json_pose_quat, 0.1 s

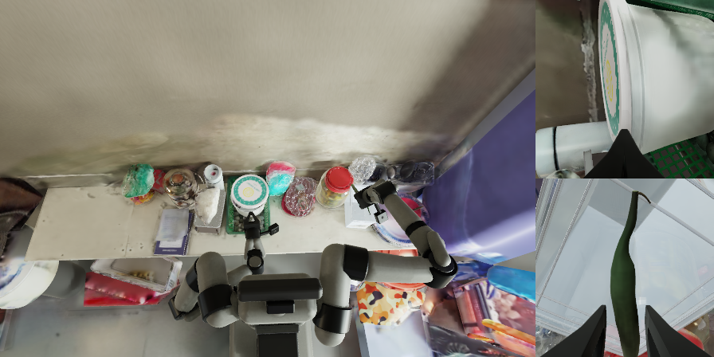R 405 -384 211, 34 -2 -94, -40 90 -16, 26. L 387 77 118, 96 7 -28, -28 -2 -96, 0. Camera -90 35 1350, 46 -3 -89, -4 -100 1
{"right": {"position": [0.405, -0.384, 0.211], "rotation": [0.166, -0.214, 0.962, -0.046], "gripper": 0.026}, "left": {"position": [0.387, 0.077, 0.118], "rotation": [0.440, -0.585, 0.544, -0.411], "gripper": 0.000}}

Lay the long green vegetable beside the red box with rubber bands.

{"right": {"position": [0.405, -0.384, 0.208], "gripper": 0.027}, "left": {"position": [0.388, 0.080, 0.121], "rotation": [0.438, -0.585, 0.545, -0.411]}}
